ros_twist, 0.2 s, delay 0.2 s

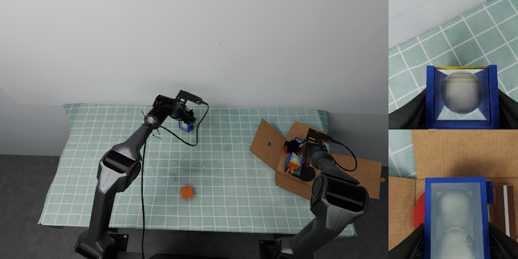R 396 -441 52, 42 -18 -89, -42 -91 -1, 52. L 520 52 112, 44 -22 -87, -45 -89 0, 52. Camera -7 -4 911, 50 1 -87, 3 -100 0

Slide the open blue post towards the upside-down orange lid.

right_twist: {linear: {x: 0.000, y: 0.000, z: 0.000}, angular: {x: 0.01, y: 0.00, z: -0.01}}
right_gripper: {position: 0.064}
left_twist: {linear: {x: 0.000, y: 0.000, z: 0.000}, angular: {x: 0.00, y: 0.00, z: 0.00}}
left_gripper: {position: 0.012}
